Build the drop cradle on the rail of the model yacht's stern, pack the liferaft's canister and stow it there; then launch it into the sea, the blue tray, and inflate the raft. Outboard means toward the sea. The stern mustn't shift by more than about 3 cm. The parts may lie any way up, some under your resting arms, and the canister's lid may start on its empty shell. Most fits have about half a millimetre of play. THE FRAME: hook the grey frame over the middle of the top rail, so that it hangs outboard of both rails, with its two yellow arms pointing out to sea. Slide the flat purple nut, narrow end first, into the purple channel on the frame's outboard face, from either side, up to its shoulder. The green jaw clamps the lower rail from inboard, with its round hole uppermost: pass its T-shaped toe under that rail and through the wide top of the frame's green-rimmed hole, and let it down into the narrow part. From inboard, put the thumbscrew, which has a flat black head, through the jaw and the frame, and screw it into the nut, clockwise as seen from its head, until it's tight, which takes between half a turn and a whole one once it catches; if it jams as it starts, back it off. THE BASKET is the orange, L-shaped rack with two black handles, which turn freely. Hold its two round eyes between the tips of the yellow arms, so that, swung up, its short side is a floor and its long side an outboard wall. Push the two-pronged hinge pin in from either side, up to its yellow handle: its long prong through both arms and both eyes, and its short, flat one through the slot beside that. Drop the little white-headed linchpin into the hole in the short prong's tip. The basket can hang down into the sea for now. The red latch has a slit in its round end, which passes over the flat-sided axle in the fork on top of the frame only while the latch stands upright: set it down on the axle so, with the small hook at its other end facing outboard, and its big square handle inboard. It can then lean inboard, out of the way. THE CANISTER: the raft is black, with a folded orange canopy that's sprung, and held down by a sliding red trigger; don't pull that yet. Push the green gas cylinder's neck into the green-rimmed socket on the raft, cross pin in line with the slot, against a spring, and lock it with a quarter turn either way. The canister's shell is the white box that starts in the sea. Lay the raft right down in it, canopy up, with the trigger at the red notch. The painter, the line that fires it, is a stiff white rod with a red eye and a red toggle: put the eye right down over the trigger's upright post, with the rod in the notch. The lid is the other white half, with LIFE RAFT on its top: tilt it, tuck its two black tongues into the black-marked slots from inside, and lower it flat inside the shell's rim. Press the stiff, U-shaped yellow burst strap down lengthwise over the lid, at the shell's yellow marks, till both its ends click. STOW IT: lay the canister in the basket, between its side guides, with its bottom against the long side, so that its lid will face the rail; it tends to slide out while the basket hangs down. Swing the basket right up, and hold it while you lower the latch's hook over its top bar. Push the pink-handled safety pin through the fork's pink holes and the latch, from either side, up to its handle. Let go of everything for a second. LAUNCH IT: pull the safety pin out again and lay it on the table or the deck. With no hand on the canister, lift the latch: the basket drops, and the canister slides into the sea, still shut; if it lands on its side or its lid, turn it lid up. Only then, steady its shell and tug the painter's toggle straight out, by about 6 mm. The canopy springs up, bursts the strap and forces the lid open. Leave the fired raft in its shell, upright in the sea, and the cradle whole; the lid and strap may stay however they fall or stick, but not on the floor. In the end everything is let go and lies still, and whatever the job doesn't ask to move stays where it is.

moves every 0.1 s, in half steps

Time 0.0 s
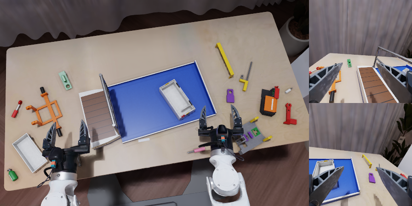C572 R556720317501520598599484502086e563695177 L430709300495513599599488507086e458694162

R503496510489502508500 L495500509487498490500
R505490523477506519500 L489498521474494482500
R508474531477508521500 L484482528474492482500
R508474531477510521500 L484482528475492480500
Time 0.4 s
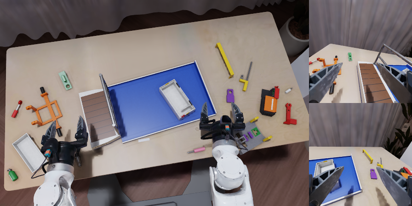C572 R557720321502537593600496499086e559698183 L428711303494533594597478514086e457697168

R510474530475510519500 L482484526474492482500
R510474530475510519500 L480482523474490484500
R512472528473510516460 L479482521472490486460
R514472526472510514460 L479482519471490488460
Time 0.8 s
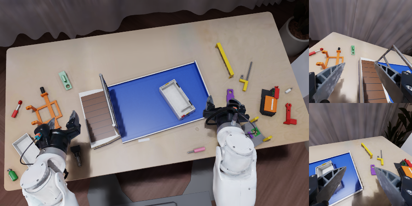C572 R559719324502555584600506493073e554702195 L425711306493552585593472525073e457702182

R520478515474510510460 L476482515469492489460e335474537
R514480514483506506474 L484500502474498496474e355468513
R520492505469502502486e700482598 L480504497466498497487e358456534
R528492500456500500500e688462622 L471502494460498500500e367448552
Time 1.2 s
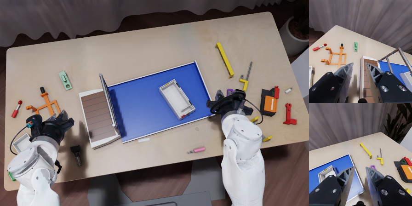C572 R561714328502563578598514487029e570703209 L421709308494567574590471534029e430696188

R541488496446500498500e680442641 L465494493459498502500e387444567
R554484488440496493500e669424644 L460492486459502504500e396436562
R567480481435492491500e723356649 L460490482461506506500
R581476473433488486500e733310639 L459492478465508507500
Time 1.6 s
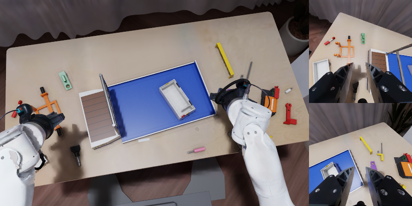C572 R561713329497575566598515487028e588698222 L416708304494584554591482538029e412685198

R598474462432486480500e715284620 L461494476467510507500e411394526
R612474456436488479500e671288589 L461494474469510506500e419388519
R613472460446492480500e621318558 L465496477473510506500
R595474473464496485500e570368532 L475498480479508505500
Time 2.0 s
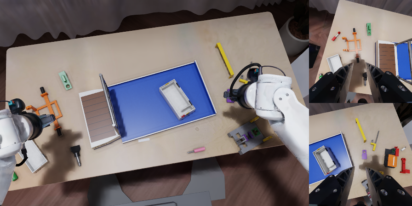C572 R574709322498594533600504495028e617667239 L409707298495594533594494533029e397665203

R553482498487500490500 L485498492490504503500e477450507
R519496497492496497500 L487498492492504503500e477448505
R515496494490494499500e513464506 L486498488490506503500
R519494493490496499500e515456506 L487498490490506501500
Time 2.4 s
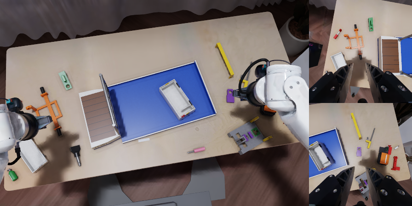C572 R579708321499597526600501498028e620658241 L406707296495596526596497529029e393656204

R521492495492496497500 L487498492490504501500
R517494494492496499500 L487498490490504501500e485444508
R515496494492496499500 L487496490492504503500
R513496496492496499500e507468505 L489498492493504503500
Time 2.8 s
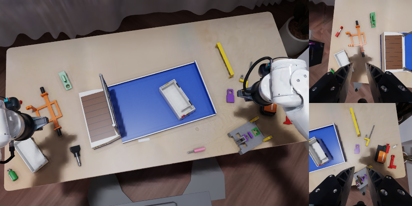C572 R581707320499598521600500501028e621654242 L404707294495598520596500527029e391649205

R508498499e507472505 L496498497e493468505
R508496501 L494498499
hold
hold
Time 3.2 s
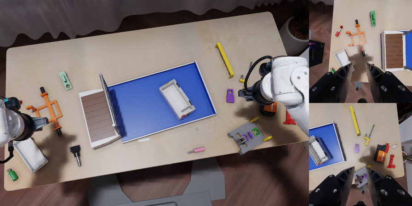C572 R582706319499598519600500503028e622650243 L404707294495598519597500525029e390645205

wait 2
R499506492499486496500
R498512486495470491500
R497518479494464489500
R507516477494460487500e506338515
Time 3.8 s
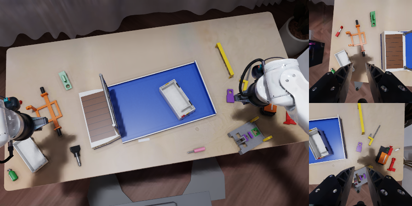C572 R579708318500599517599497517028e623642245 L404707294495598519597500526029e390645205

R517520468492454485500e494330515
R526522461490448482500e484326514
R535524455489442478500e476334513
R548524448487440476500e472346510
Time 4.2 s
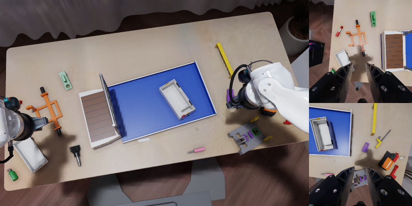C572 R574711317499599516594495535028e621630249 L404707294495598519597500526029e390645205

R558522446486440474500e471366506
R558518448486442472500e471392504
R547514454488448474510e475424504
R518510470492460483510
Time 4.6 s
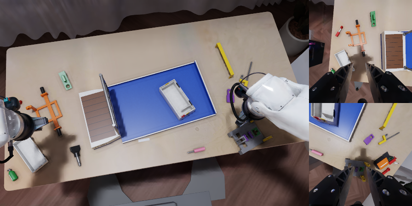C572 R581715309510599510571486569034e616611251 L404707294495598519597500526029e390645205

R497514479494462489506
R495516477494462489500e469464520
R495516477494464489500e460454525
R501514478494464487500
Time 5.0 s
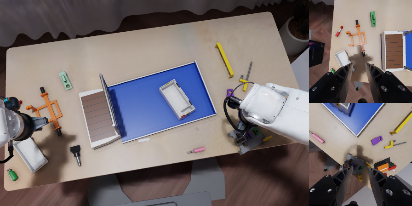C572 R580719305515598510549484586038e611605254 L404707294495598519597500526029e390645205

R499514480494462489500
R497516477492462489500e450460527
R497516479494464489500e441458530
R501514480494462487500
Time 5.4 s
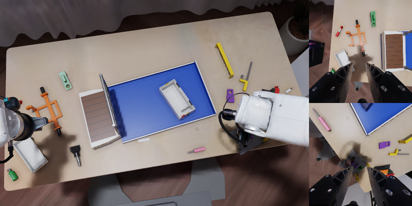C572 R579722301518598510527485595037e603599258 L404707294495598519597500526029e390645205

R499514478492462487500
R499516476492464487500
R497518475494464489500
R497518475494464489500
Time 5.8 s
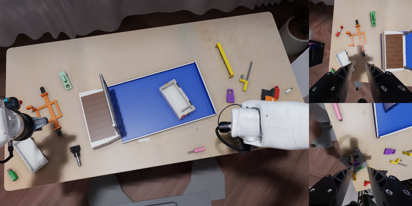C572 R578725297524596512497488599037e595596263 L404707294495598519597500526029e390645205

R498518473492462489500e454488522
R497518475492462489500e452490523
R499514478494466489500
R499512480495472491500
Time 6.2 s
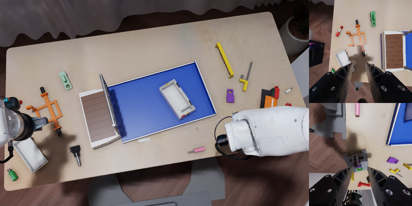C572 R578728293528595514472494596037e587594266 L404707294495598519597500526029e390645205

R498512484495476491500
R498512486495478493500
R496510485495478493500
R498510484495478493500
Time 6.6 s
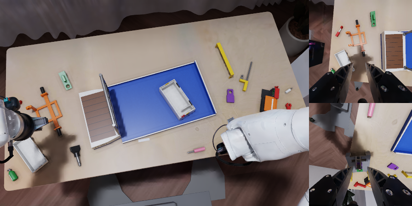C572 R577729291530594516457498590037e583594269 L404707294495598519597500526029e390645205

R498508488497482495500
R501506492498492498500
R501502496
hold
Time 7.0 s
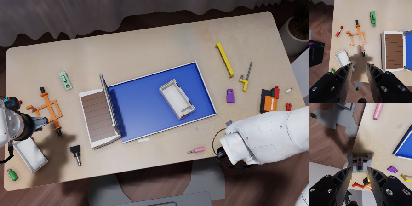C572 R577730290530594517452500588037e581595270 L404707294495598519597500526029e390645205

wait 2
R504512503
R508522503
R510524503
R508518503
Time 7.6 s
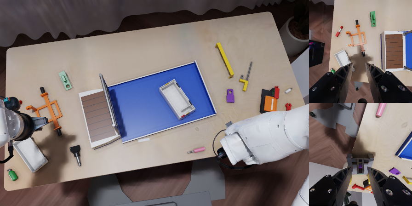C572 R578733290530594517452500588037e581597271 L404707294495598519597500526029e390645205

R507514505
R505514505
R506514503
R504514503
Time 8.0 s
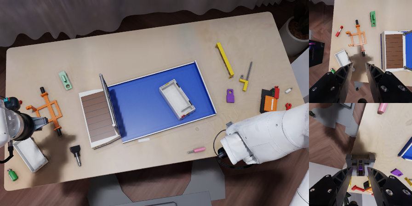C572 R580736291531594517452500588037e581600273 L404707294495598519597500526029e390645205

R504510503
R504508503
R501504504502500500463
R502502502500500500463
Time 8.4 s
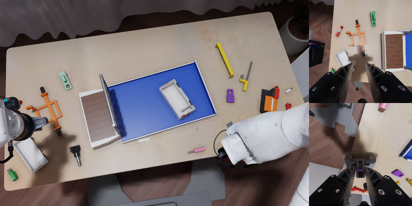C572 R580738291530594517452500588024e581601273 L404707294495598519597500526029e390645205

R500502500500500500477
R500502500500500500481
R500502500500500500481
R500502500500500500481
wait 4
R500486500
R500472500
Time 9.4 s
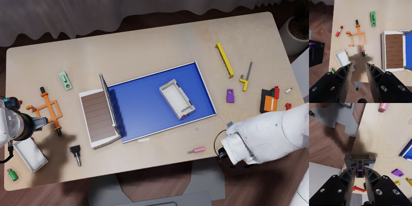C572 R580736291531594517452500588020e581600273 L404707294495598519597500526029e390645205

R500462502
R500460502
R500476502
R499490504
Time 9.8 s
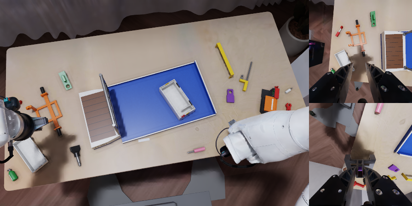C572 R580731291531594517452500588020e581594269 L404707294495598519597500526029e390645205

hold
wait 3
R481490505497502510490
R462480511491502517490
R450468521493504523490
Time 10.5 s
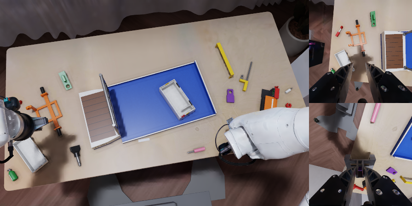C572 R575728291523597512452500588020e582592267 L404707294495598519597500526029e390645205

R444464524492504527490
R442466526492504527490
R439466528492504525490
R438468525493504523490
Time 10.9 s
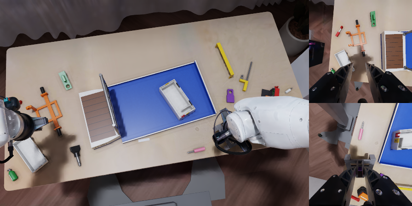C572 R563722295505600504455499589020e586588262 L404707294495598519597500526029e390645205

R438468525495504521490
R438470523495504521490
R436470523493504521490
R436472525493504519490
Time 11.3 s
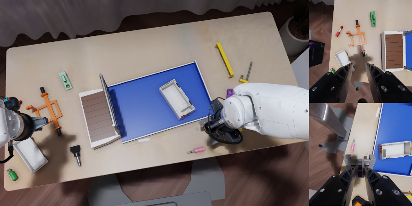C572 R552716298492600499457498590020e588588261 L404707294495598519597500526029e390645205

R436474525495502520490
R436474521493502517490e511518510
R436474521493504517490e508520511
R432476523493504519490
